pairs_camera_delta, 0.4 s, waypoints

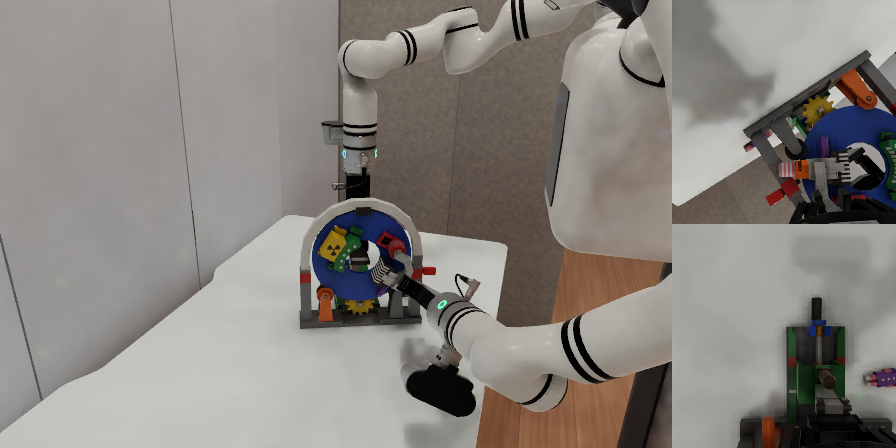R 37 37 977, -1 94 35, 100 -2 7, 34. L 122 96 832, -19 -16 97, -86 -46 -24, 20. Camera 515, 0 -93 -37

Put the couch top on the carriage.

R: position x=+0 y=+0 z=+0 rotation rx=+0.1 ry=-0.1 rz=-0.2 grip=+15 | L: rotation rx=+0.0 ry=-0.1 rz=-0.1 grip=-1
